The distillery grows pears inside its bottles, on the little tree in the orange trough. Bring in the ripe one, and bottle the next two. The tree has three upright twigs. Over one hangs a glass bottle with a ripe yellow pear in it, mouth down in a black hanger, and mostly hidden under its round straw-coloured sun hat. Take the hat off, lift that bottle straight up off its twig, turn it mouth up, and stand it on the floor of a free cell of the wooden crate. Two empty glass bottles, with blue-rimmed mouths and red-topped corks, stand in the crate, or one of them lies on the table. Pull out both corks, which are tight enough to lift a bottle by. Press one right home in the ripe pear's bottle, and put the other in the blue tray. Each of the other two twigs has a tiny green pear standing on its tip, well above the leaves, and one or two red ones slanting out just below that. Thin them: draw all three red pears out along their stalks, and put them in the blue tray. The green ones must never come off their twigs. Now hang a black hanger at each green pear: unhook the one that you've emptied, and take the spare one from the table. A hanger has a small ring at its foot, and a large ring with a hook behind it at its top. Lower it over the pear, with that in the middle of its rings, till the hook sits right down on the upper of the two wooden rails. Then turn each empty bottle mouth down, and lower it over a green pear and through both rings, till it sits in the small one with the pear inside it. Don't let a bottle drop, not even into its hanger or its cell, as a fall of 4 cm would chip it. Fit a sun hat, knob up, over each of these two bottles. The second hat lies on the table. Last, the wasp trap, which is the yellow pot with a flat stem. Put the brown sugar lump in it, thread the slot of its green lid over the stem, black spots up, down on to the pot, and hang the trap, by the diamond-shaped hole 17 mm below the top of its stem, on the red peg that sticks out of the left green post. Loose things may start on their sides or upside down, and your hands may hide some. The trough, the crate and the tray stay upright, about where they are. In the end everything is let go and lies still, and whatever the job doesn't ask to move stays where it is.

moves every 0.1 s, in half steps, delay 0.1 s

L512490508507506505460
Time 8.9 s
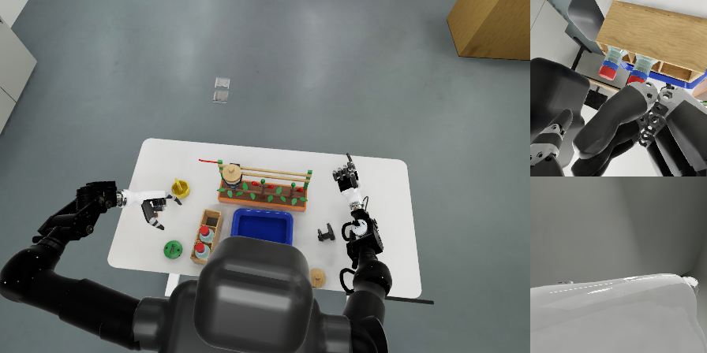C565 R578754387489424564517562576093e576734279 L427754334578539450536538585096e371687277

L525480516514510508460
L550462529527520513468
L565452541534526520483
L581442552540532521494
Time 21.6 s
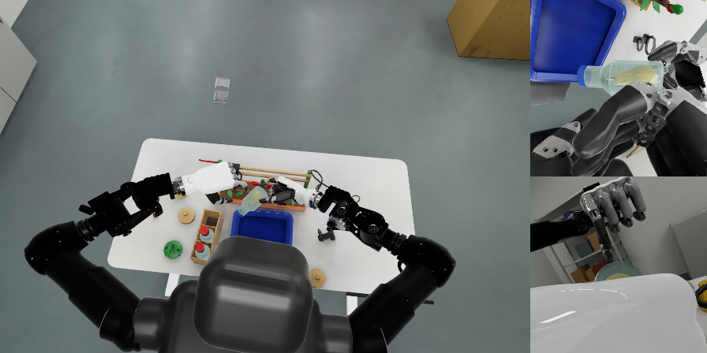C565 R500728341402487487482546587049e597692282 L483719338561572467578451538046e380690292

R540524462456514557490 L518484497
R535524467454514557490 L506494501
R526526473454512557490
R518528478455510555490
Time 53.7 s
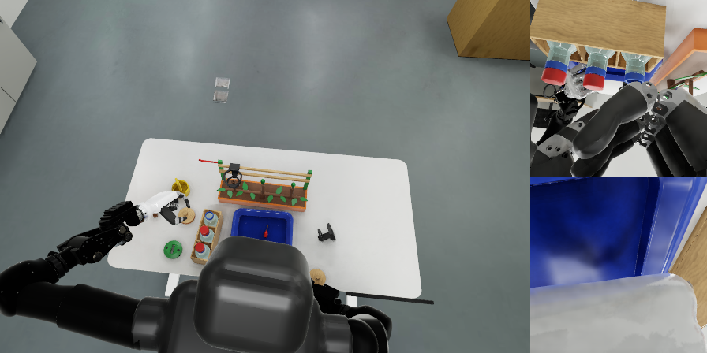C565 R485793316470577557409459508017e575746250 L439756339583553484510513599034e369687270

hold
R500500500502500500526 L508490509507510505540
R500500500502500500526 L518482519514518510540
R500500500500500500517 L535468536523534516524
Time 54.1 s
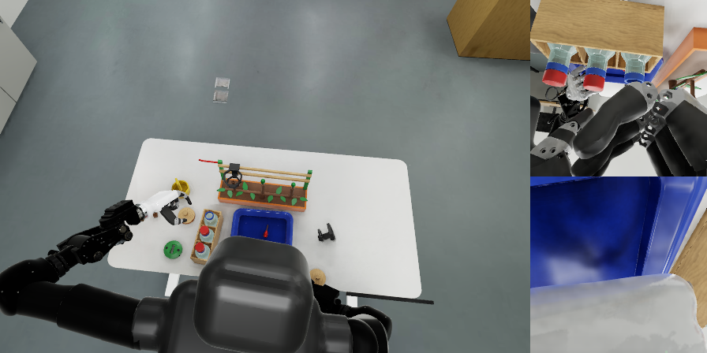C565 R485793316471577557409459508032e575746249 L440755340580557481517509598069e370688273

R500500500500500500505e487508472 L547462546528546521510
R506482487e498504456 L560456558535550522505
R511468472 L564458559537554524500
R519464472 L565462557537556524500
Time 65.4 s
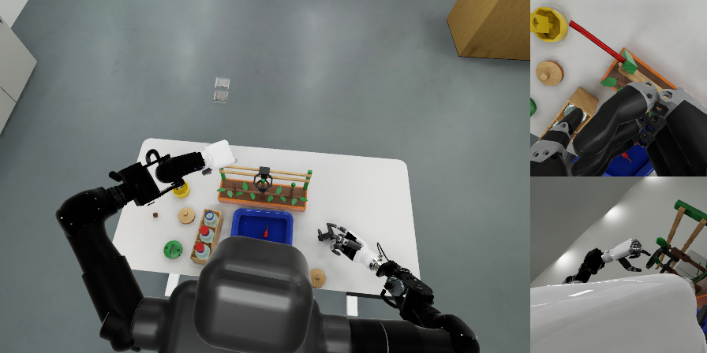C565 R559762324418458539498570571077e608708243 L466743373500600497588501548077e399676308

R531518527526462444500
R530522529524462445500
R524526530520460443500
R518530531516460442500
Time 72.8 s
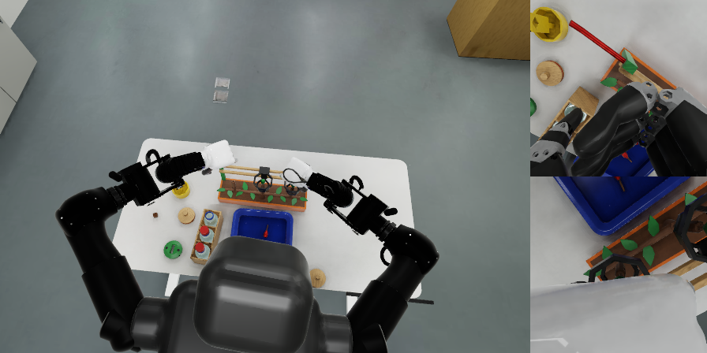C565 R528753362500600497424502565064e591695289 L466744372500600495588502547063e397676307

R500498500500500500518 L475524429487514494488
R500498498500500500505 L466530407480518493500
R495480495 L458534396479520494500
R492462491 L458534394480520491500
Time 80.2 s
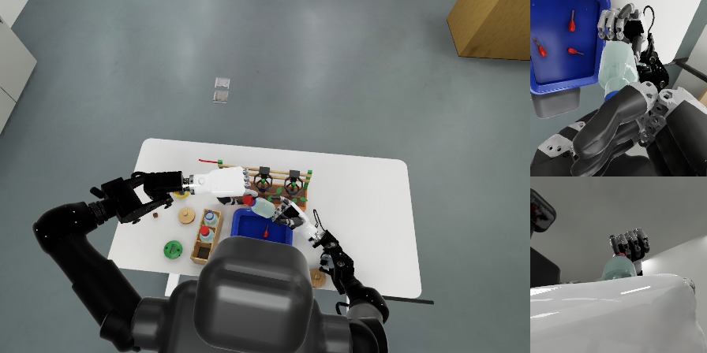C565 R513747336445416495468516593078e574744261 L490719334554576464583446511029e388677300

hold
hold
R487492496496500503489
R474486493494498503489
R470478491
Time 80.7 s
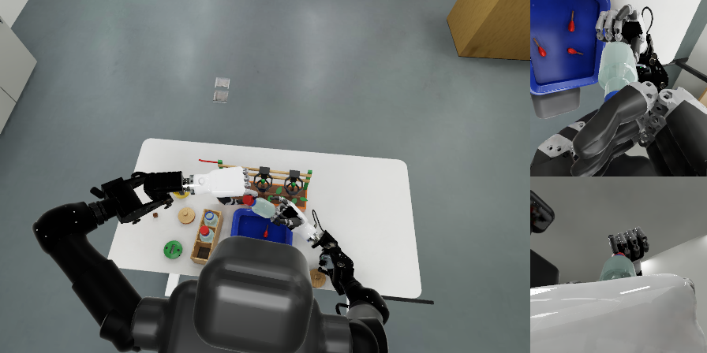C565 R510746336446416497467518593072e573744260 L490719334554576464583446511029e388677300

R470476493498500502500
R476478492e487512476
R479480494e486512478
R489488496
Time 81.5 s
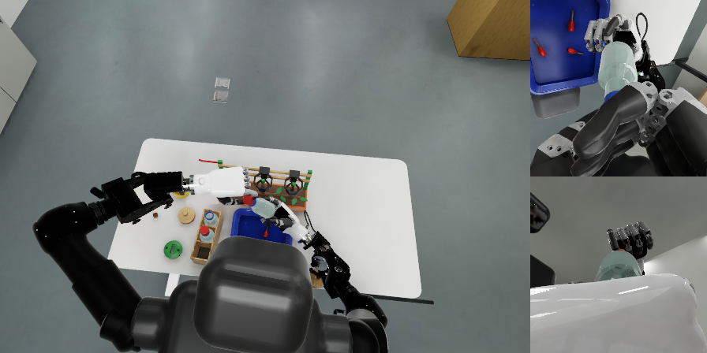C565 R504742334447415497466518592072e572746256 L490719334555576464583445511029e388677300

R502498502500500500460
R500498500500500500460
R500498500500500500460
R500500500500500500460
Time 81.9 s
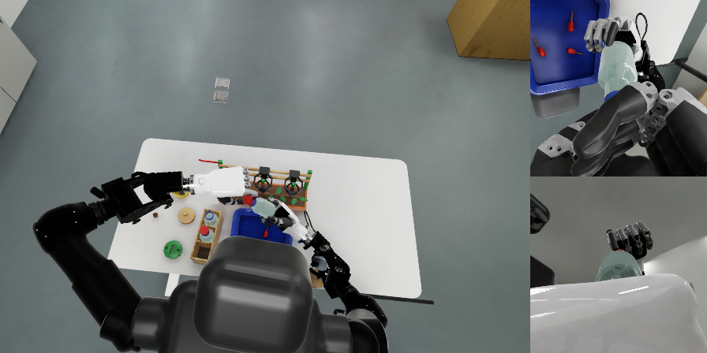C565 R504742334447415497466518592049e572746256 L490719334555576464583445511029e388677300

L494490499
L487480498
L482472499
L480468502
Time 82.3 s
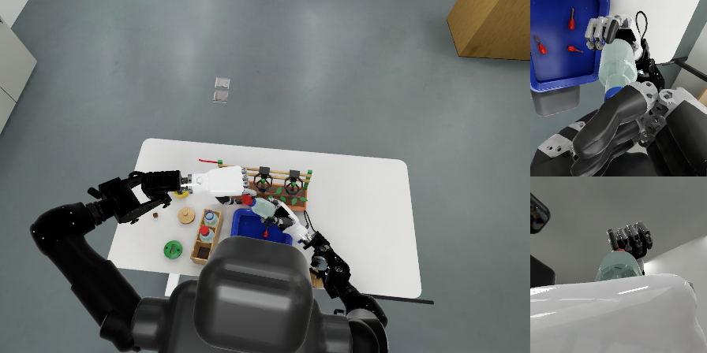C565 R504741334447415497466518592049e572746256 L488716333555575464583445511029e387676299

L480466500
L478466502
L484480503
L492494503
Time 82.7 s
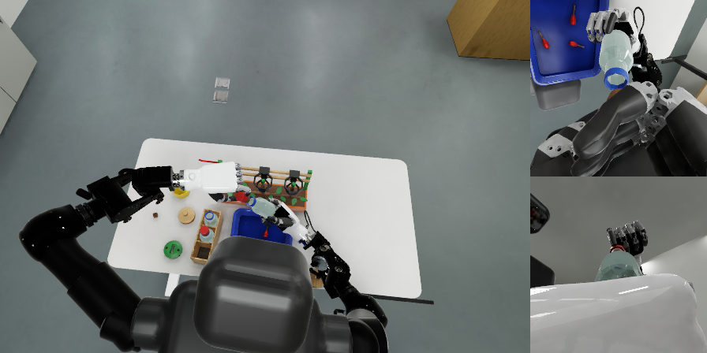C565 R504742334447415497466518592049e572746256 L485711333555575464583445511029e385674296

hold
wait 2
R504494499506498491490
R508488497511498482490
R514478497520496466490
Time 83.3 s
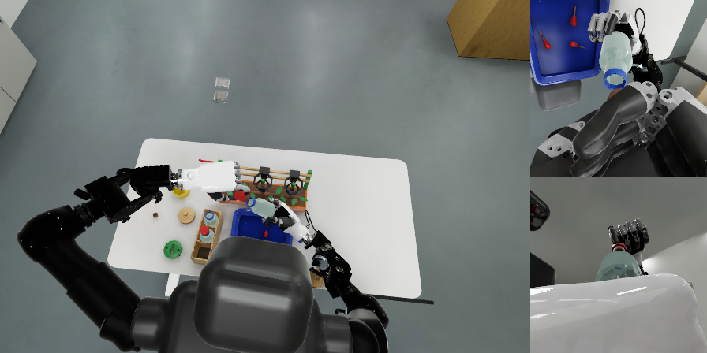C565 R504741334443418495467518593049e574745256 L485710333555575464583445511029e385673296

R515474495528492454490
R522468500533492447490
R523468502534492443490
R525468505536492442490
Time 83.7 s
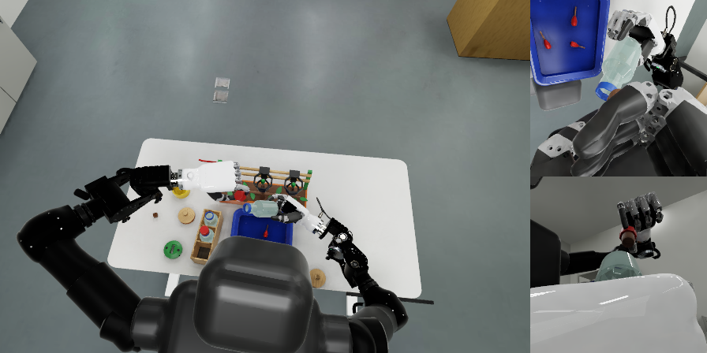C565 R507736333418448476466510594049e586736260 L485710333555576464583445511029e385673296

R524470510536492442490
R525472514536492442490
R525470516538490440490
R524470520538490440490
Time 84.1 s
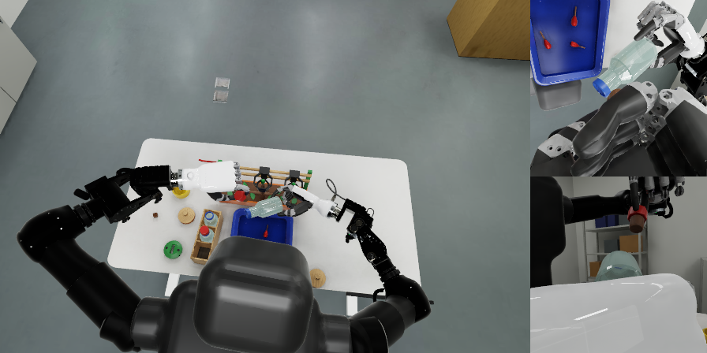C565 R512732335408494462462502592049e595723266 L485710333555576464583445511029e385673296

R525470524538492440490
R524474528538492440490 L502518491496500509490
R524474530538490440490 L505536483493498516490
R523476534538490440490 L512560467490496524490
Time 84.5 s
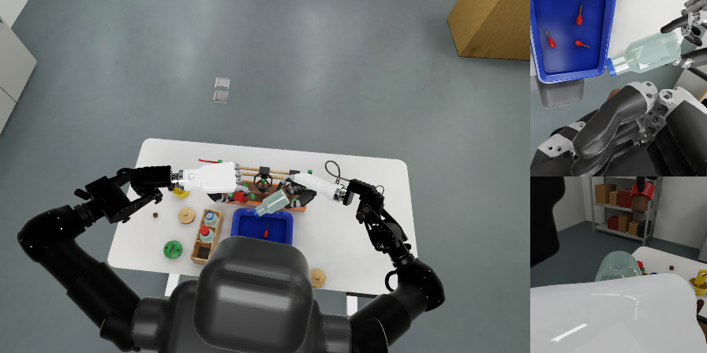C565 R517729340416538461456497590049e598712272 L484713332552577463585449513029e385673296

R523476538538490440490 L514582455488494533490
R522478541538490442490 L517594446485494537490
R520480543538490442490e487426539 L518598444483494540490
R517482546536488442490e483424538 L520600441483496540490
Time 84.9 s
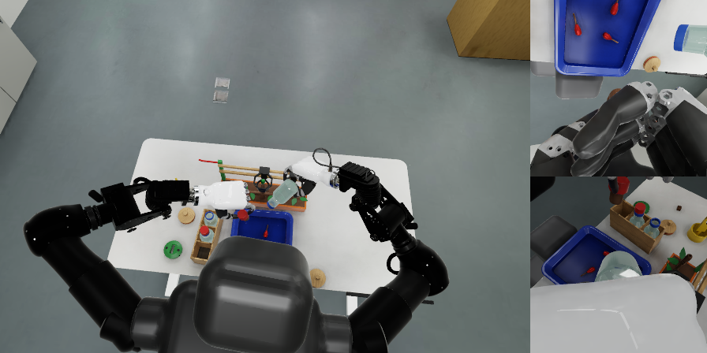C565 R522727348449582472447496585049e596699282 L486734323531585457594478524029e390673301

R524480553538490440490 L521600439483496540490e556524551
R518484552535490445490 L521602439481496542490e569534554
R511490549531490449490 L520608433479496542490
R509492537522492465490e479452518 L521608437481496540490
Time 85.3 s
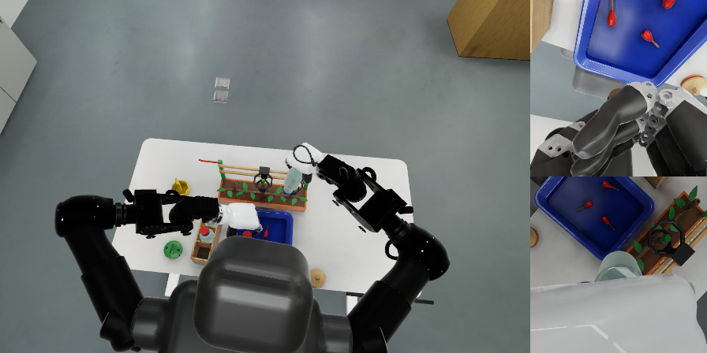C565 R528725359489599494441499580049e592688288 L489755313507584447594511531029e403678310

R504494524514494477490e487456508 L521608437481496540490
R507490515510498488490 L521608439481494540490
R501490508506500497490 L521606439483496540490
R499496504 L518592454489498527490
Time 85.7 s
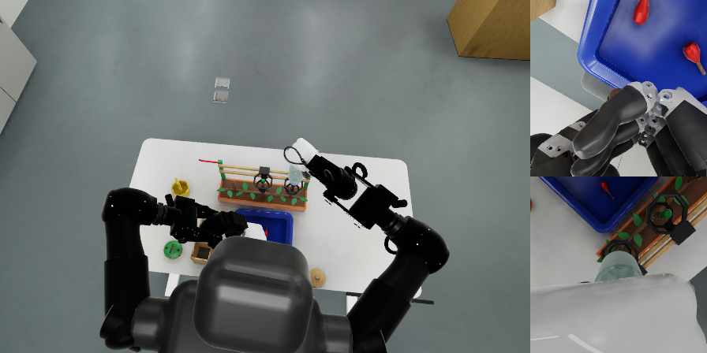C565 R529725362499600499438500579049e590683290 L491774304489577438586539533029e420686316

L515578469492500514490
Re499478496 L507558484495500505490
Re499474496 L506544491e505546493
R505492503 L505524495e497532494
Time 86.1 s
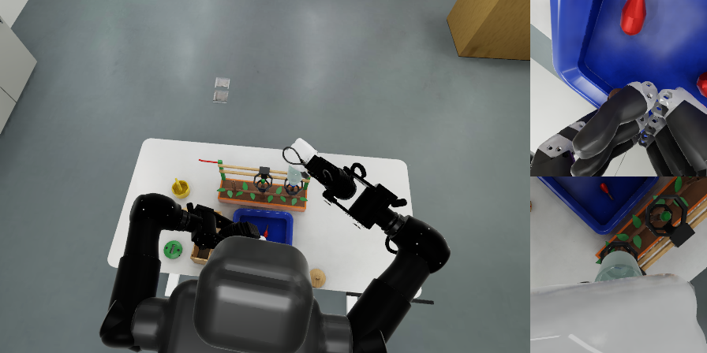C565 R528725362499600499438500578049e590681290 L493788300482574435582548532029e430696317

L500510490
R502504500 L501502494
hold
hold
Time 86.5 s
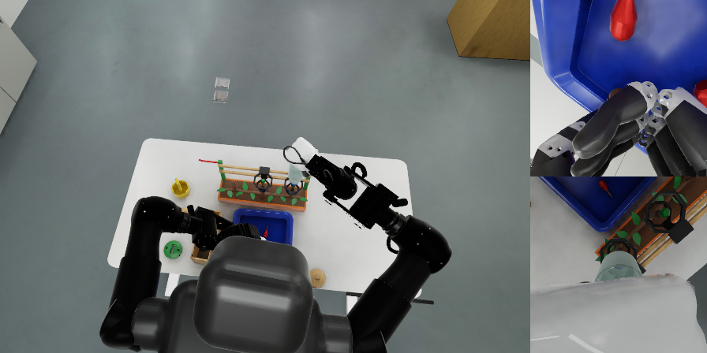C565 R529724362499600500438500579049e590680289 L493790299482573434582548532029e430699316

hold
hold
hold
hold
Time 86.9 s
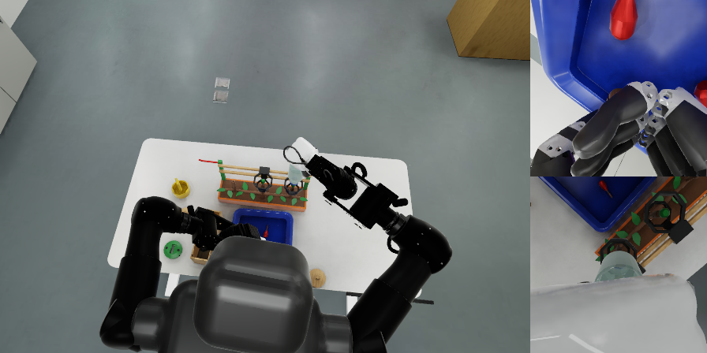C565 R528724362499600500438500579049e590680289 L493790299482573434582548531029e430699316

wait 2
R500508500 L500500500500500500525
R500518500 L500500502500500500525
R502526498 L500500502500500500520
R502526498 L500500502500500500505
R500526498e498498500 L505484515
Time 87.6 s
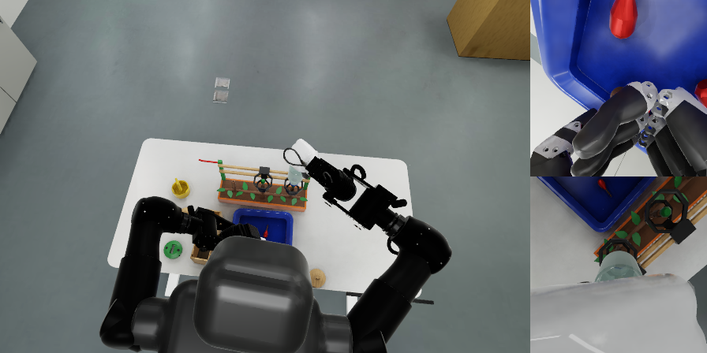C565 R529728362499600500438499579049e590681289 L493790299482573434582548531044e430699316

R500528498e498496502 L507470529
R500522498 L507464539e492484503
R500522500 L505466540e492486501
R500526498 L500482524
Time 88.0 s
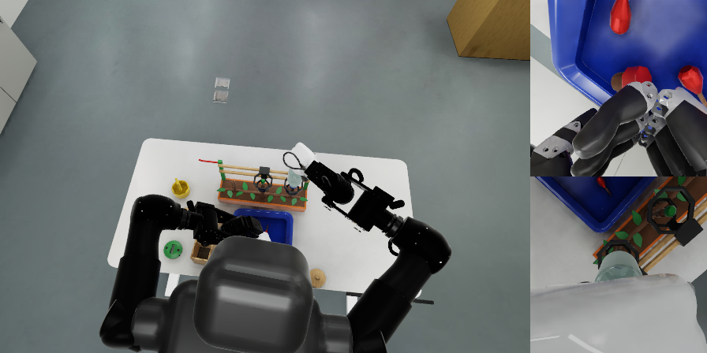C565 R529732363499600500438499579049e590682289 L495784304482572433582548531044e430697317

R498528498 L500494512
R495528497
R497528496
R497528496
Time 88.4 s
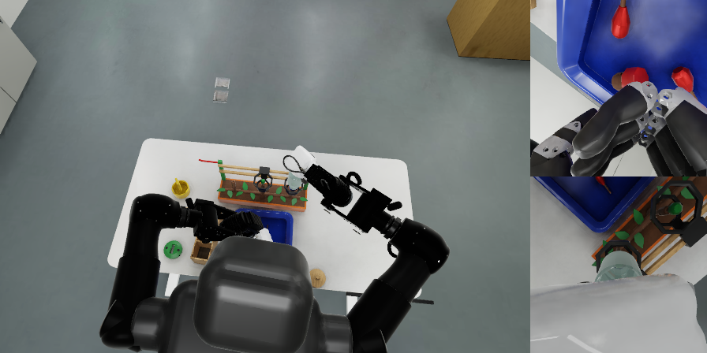C565 R529737363499600500439499579049e590684289 L495783305482573434582548531044e430696317

R495528497
R495528497
R497528496
R499530496
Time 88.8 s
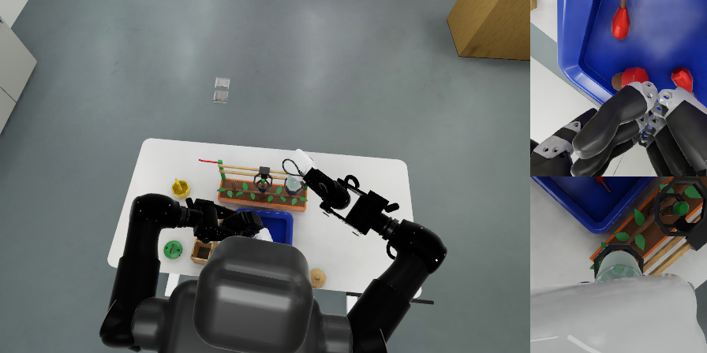C565 R529741362499600500439499579049e590686290 L495783305482573434582548531044e430696317

R498526498
R498526498
R498524498 Le491510498
R498516498 Le491510498
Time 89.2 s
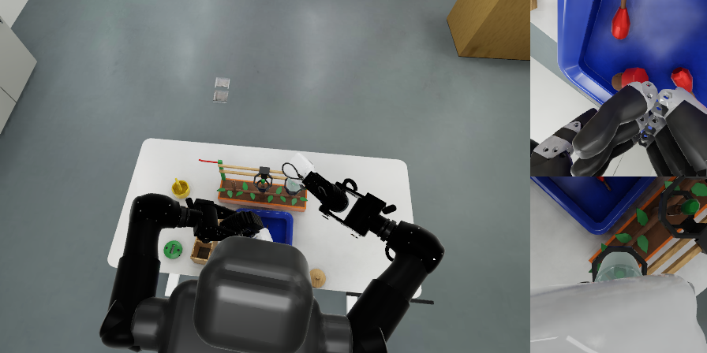C565 R529747362499600500439499579049e590688290 L496782305482573434582548531044e429696317

R498506498 L496504499
R498502500
hold
hold
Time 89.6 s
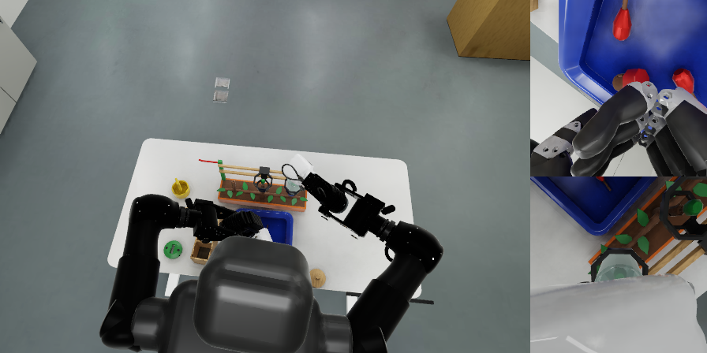C565 R529747362499600500438499579049e590688290 L495783305482573434582549531044e429697317

hold
hold
hold
hold
R500502500498500498526 L487486506505498495500
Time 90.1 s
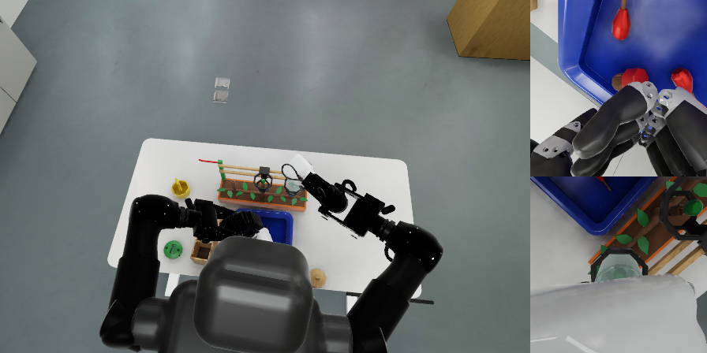C565 R529747362499600500438499579049e590688290 L495783305482573434582548531044e428697317

R500502500498500498526 L472472515509496492500
R500502500500500500520 L447454532514492487500
R498500498500500500505 L429440546519488482500
R493482493 L411436557521484480500
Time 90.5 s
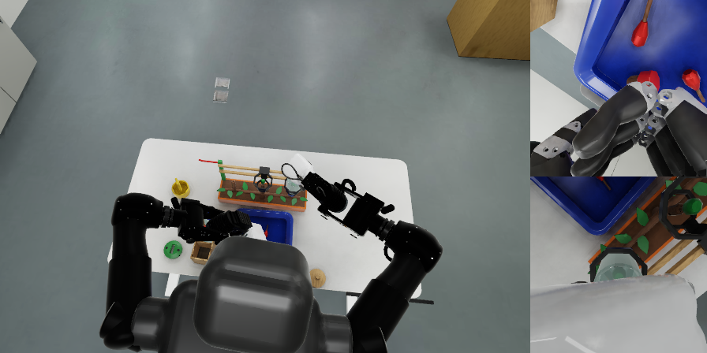C565 R529747362500600500438500579066e590688290 L486775309492580440584538538044e413691314

R488462490 L401436561523484480500
R481442473493502516500 L395442560523484480500
R479436455483504532500 L391448561522482478500
R485448442474508547500 L390458557523482480500
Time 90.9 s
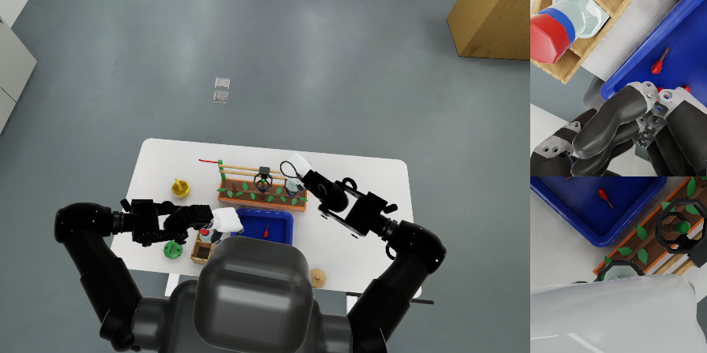C565 R524738356488599492439499580066e593687287 L468763321510588454585516550044e390682301

R490464435468510557500 L392468553521482482500
R495482440465512561500 L417480538514486485500
R494488446465512561500 L438492528508488490500
R495494452464512559500 L468498514505494495500
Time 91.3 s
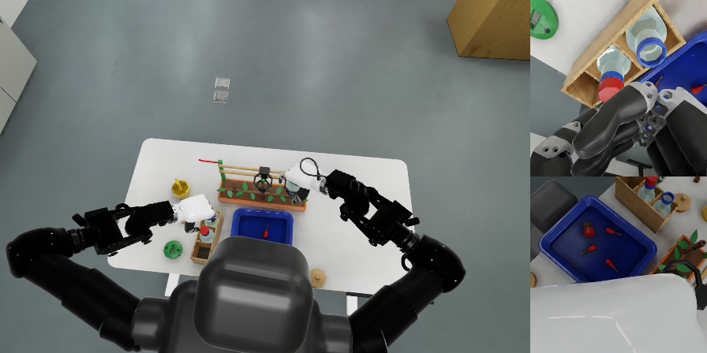C565 R520732343446579471447494584066e600689278 L452758329524591466582500558044e377678287

R496498456465510561500 L487500505
R497504464463510562500
R497510470462512560500
R493516475462512560500
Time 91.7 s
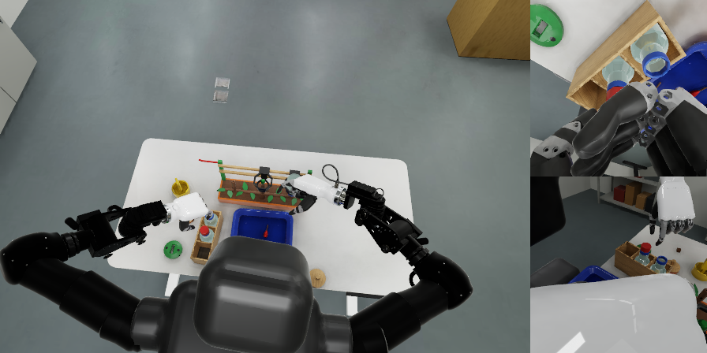C565 R517731335416537460455494589066e604696270 L450758330524591467581500559044e376677284

R492520477461510562500
R491526483461510562500
R490530488463510562500
R489534494463510562500
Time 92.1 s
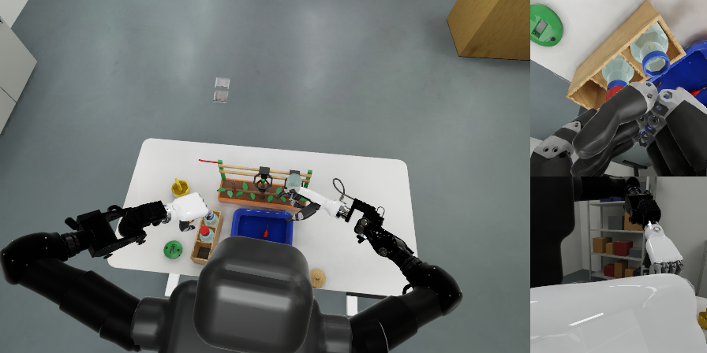C565 R516733332408491463463499593066e603706268 L450758330525591467581499559045e376677284

R486536499463508562500
R485540505464508559500e441610487
R486544511464508559500e427612481
R489544516466508557500
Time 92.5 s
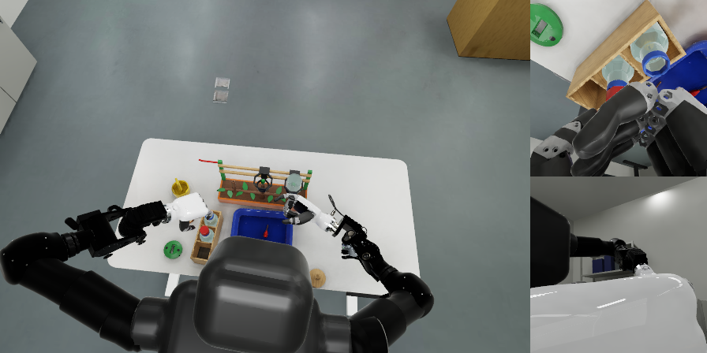C565 R514740332420445476467507594066e594725267 L450758330525591467581499559045e376677284

R487544519467508555500
R489530516477506541500
R489524508483506530500
R495508507492504514500
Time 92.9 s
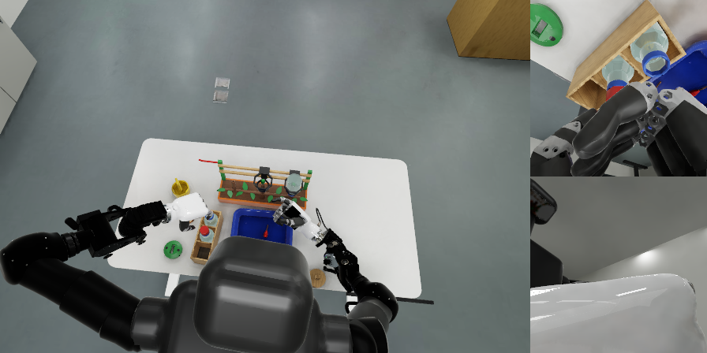C565 R513747336442419493468515593066e579740264 L450758330525591467581499559045e376677284

R496504501
hold
hold
L503514495
L509526492498500502500
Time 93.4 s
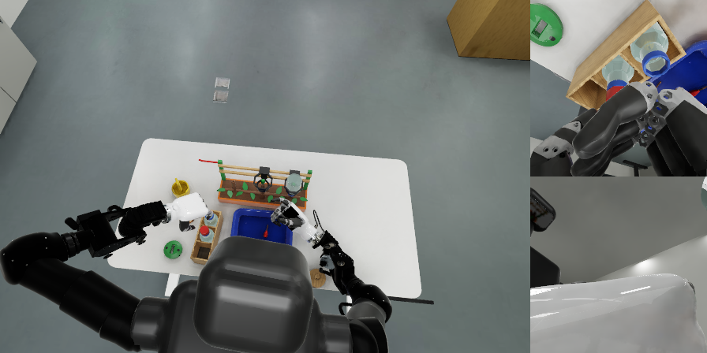C565 R512748336445417495468516593066e576742263 L450759330525591467581499559045e376678285

L512534486
L512536486
L510534486
L510528488
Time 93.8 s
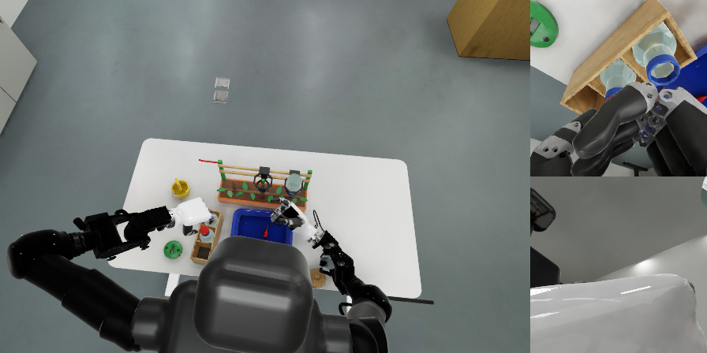C565 R512748336445417496468516593066e575742263 L452765328524591467581500559045e377680287

L507516493
L504506497
hold
hold
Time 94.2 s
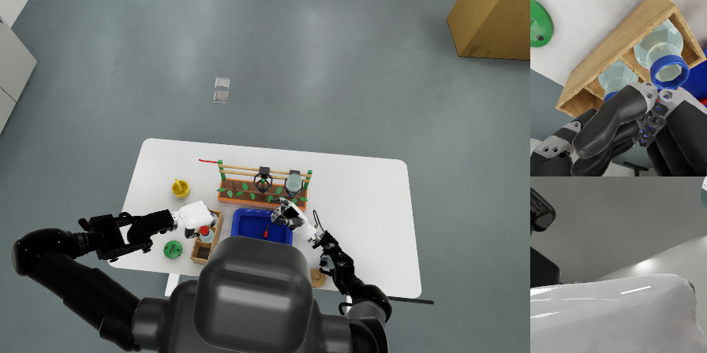C565 R512748336445417496468516593066e575742263 L452768326524591466581501559045e378682289

hold
L502500500500500500460
L500500500500500500460
L500500500500500500476
L500500500500500500476
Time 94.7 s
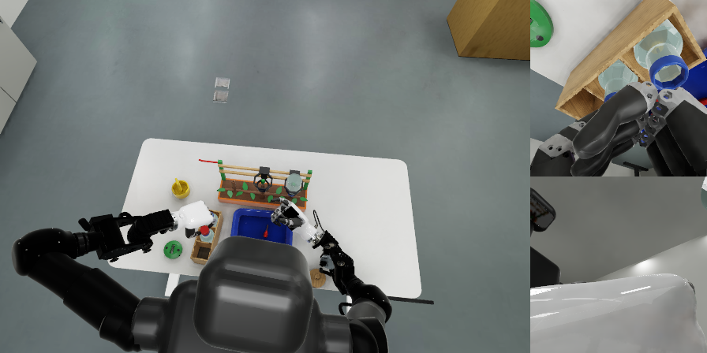C565 R512748336445416496468516593066e575742263 L452768326524591466581501559028e378682289

L500500500500500500476
L500480500
L500458500
L502436502
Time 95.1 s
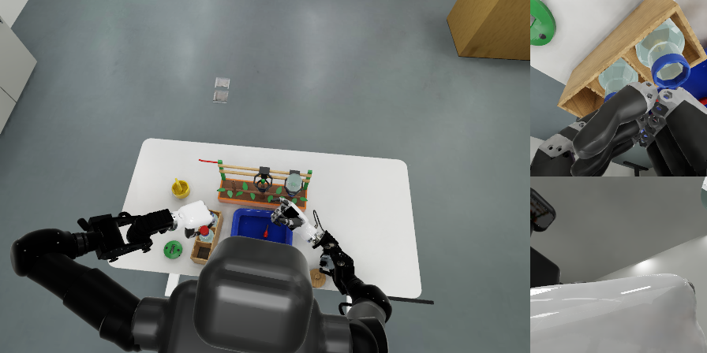C565 R512748336445416496468516593066e575742263 L452766326523591466581501559028e377681288

L500428502
L499424504
L499424504
L518420509503500493490
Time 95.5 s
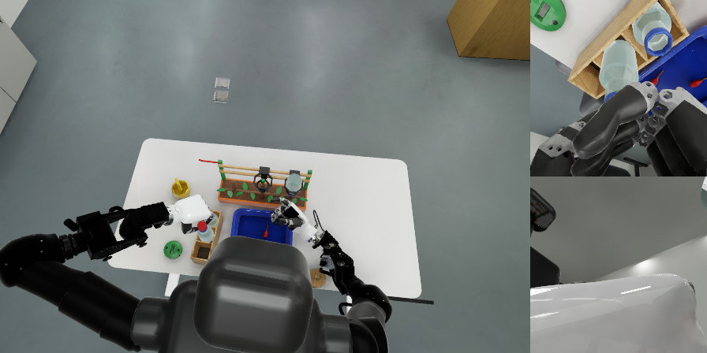C565 R512748336445416496468516593066e575742263 L452750326524591465581502559028e375675283

L536418510503500485490
L563418513505500475490
L582420515504498469490
L597426517506500464490
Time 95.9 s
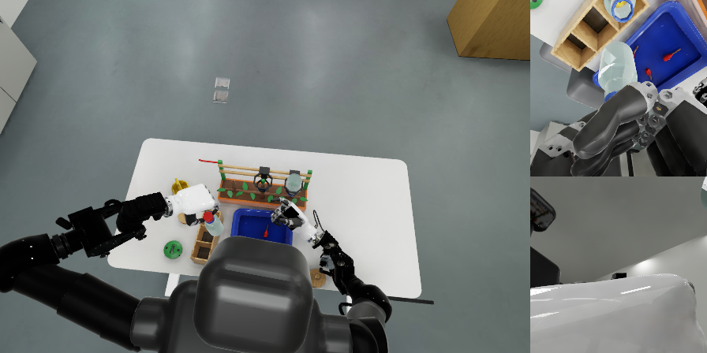C565 R512748336445416496468516593066e575742263 L464734329539586468578487561028e376673283

L601432516505502460490
L596442515505500458490
L592454516503500459490
L571476509500502467490
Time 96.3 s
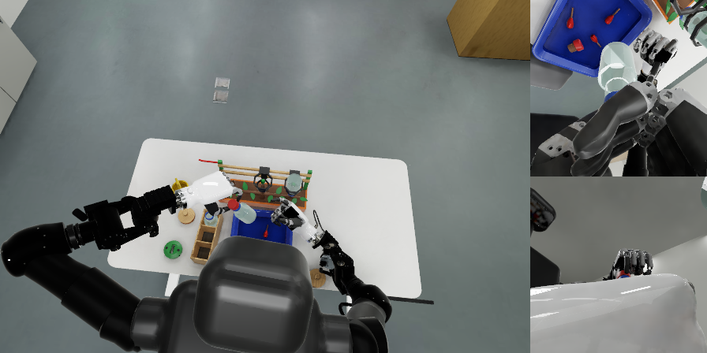C565 R512748336445416496468516593066e575742263 L482722332561574471572464560028e379675289

L552490507500500476490e518536531
L527498501500500488490e509526515
L508506497
hold
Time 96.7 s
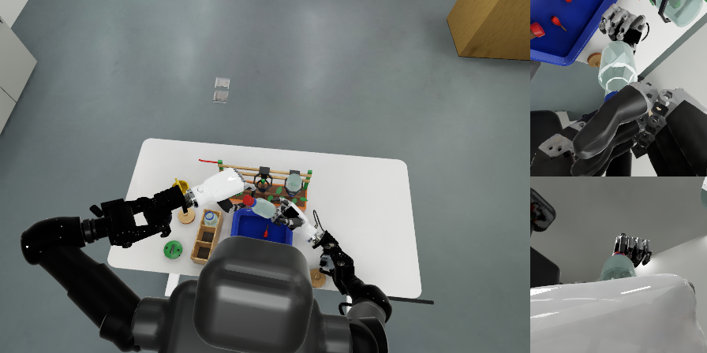C565 R512748336445416496468516593066e575743263 L490719334570565471566455560028e383680295

hold
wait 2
R491492496498502502500
R480486491494502503500
R473482489494502501500
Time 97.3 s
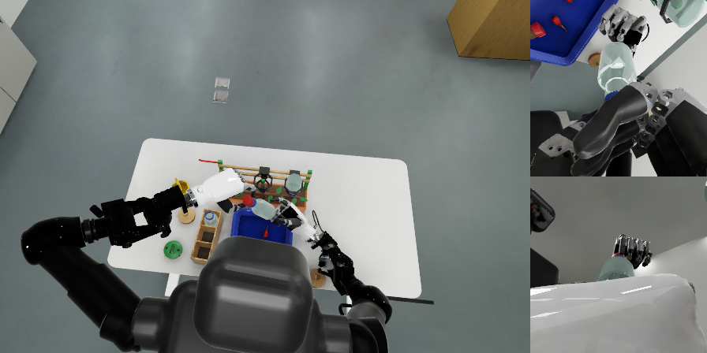C565 R510746335446416497469517593066e575743260 L490719334570565471566455560028e383680295

R473480489496504501500e488516459
R476480490e481518463
R476482492
R485488497
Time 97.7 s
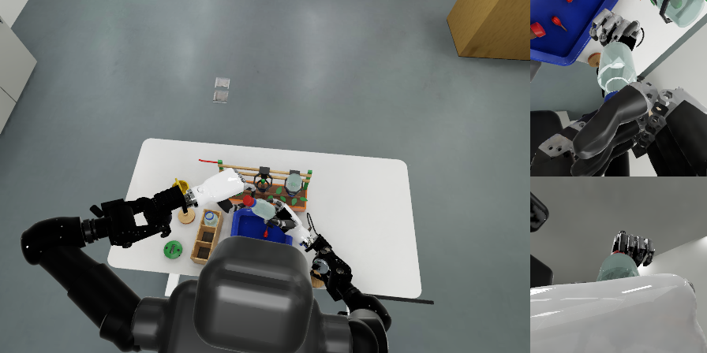C565 R505743334446416500470519594066e574745256 L490719334570565471566454559028e383680295

R496494499
hold
hold
hold
R500500502500500500460
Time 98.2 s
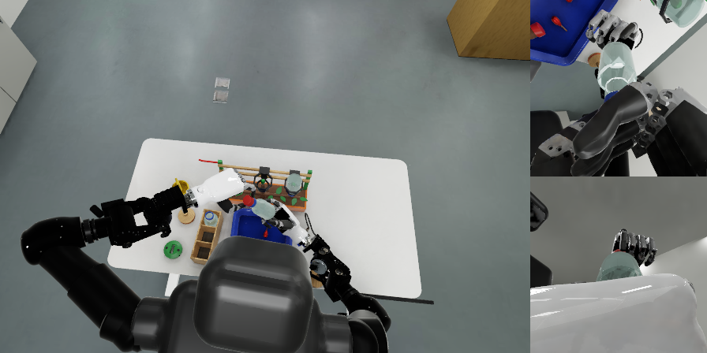C565 R504742333447415500470519594066e574746255 L490719334571565471566454559028e383680295

R500500500500500500460
R500500500500500500460
R500500500500500500460
R500500500500500500460
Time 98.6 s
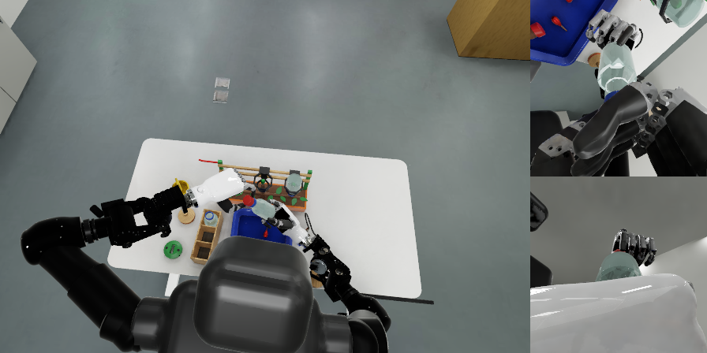C565 R504742333447415500470519594049e574746255 L490719334571565471566454559028e382680295

L494488501
L488478500
L482472501
L480470500
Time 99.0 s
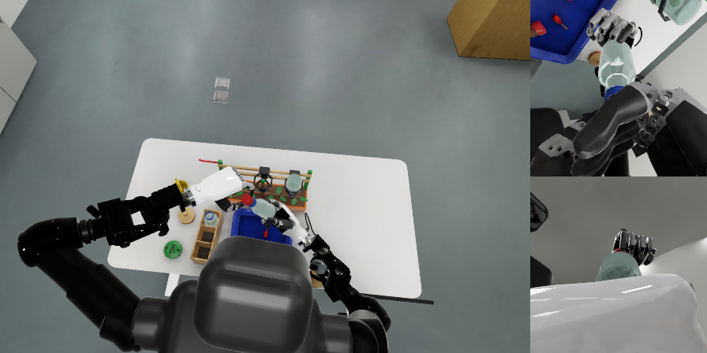C565 R504742333447415500470519594049e574746255 L489717334571564471566454559028e381679293

Re488506490 L480470500
Re488508490 L478470500
L486482501
L494496499
